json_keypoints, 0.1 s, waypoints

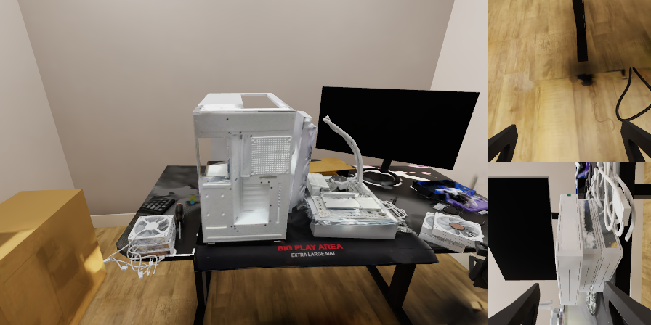R 699 -624 61, 95 -31 0, 0 0 -100, 53. L 597 306 -310, 79 10 -61, 0 -99 -16, 89. Base. Camera 146 59 572, 93 0 -38, -1 -100 0
{"right": {"points": [584.8, -586.9, 61.2, 698.9, -623.8, 98.0, 699.0, -623.9, 24.7]}, "left": {"points": [502.8, 293.8, -237.1, 596.9, 251.6, -319.1, 597.3, 359.4, -301.4]}, "base": [0.0, 0.0, 0.000]}

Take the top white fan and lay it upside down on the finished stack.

{"right": {"points": [587.8, -585.2, 58.7, 701.8, -622.4, 96.3, 702.0, -622.4, 21.9]}, "left": {"points": [502.3, 294.0, -236.6, 596.6, 266.3, -316.2, 596.9, 345.3, -303.1]}, "base": [-0.5, 0.0, 0.000]}
